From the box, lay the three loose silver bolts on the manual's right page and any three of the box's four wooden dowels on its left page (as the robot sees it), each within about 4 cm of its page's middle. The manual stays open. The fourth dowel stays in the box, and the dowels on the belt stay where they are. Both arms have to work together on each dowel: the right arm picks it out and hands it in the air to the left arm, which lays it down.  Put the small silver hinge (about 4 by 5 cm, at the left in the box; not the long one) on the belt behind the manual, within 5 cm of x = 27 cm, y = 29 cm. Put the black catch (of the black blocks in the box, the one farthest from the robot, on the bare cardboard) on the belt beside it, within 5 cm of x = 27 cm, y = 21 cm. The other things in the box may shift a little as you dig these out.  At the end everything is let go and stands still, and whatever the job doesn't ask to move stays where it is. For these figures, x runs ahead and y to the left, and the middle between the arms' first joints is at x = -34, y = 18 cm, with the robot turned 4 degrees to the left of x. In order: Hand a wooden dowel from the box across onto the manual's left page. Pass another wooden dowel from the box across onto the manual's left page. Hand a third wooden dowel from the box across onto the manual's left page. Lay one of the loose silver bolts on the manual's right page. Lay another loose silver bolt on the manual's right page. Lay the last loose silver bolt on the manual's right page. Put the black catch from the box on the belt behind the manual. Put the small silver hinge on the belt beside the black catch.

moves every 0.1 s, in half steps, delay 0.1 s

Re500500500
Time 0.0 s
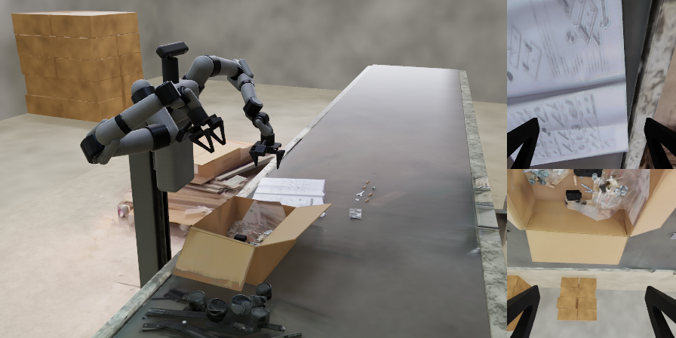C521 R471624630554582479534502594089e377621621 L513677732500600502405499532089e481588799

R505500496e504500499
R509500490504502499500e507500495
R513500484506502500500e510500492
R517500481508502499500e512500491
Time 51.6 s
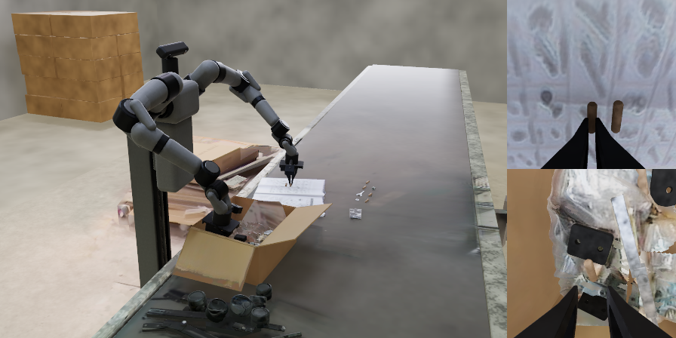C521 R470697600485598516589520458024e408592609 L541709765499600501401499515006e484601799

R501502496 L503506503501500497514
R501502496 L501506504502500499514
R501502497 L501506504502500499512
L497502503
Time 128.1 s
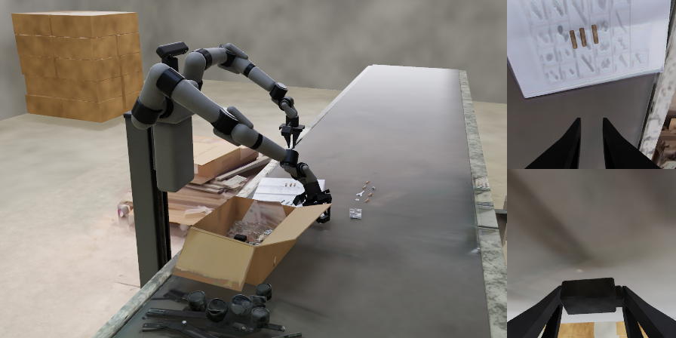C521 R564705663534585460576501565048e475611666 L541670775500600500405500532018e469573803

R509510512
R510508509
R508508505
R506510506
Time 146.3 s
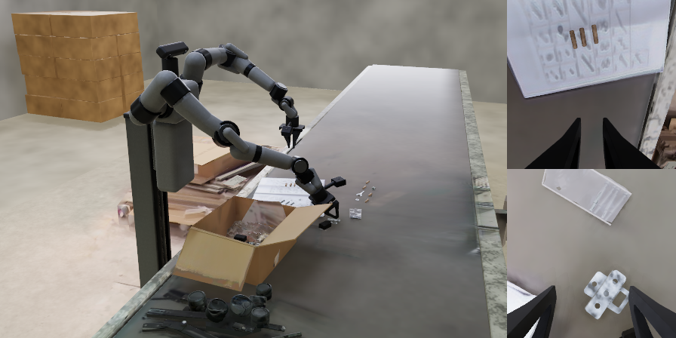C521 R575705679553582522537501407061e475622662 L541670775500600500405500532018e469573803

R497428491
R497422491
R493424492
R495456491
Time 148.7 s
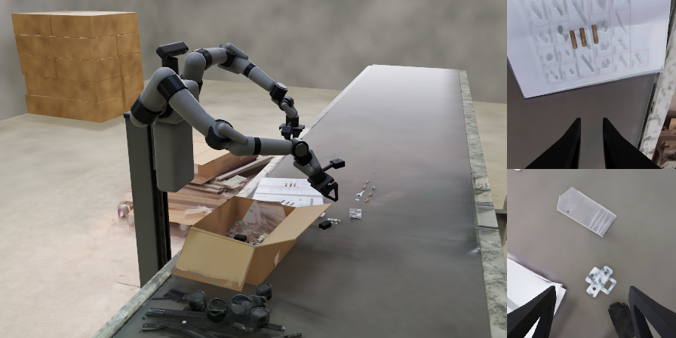C521 R573688678554581521537500407061e471619650 L541670775500600500405500532018e469573803

done
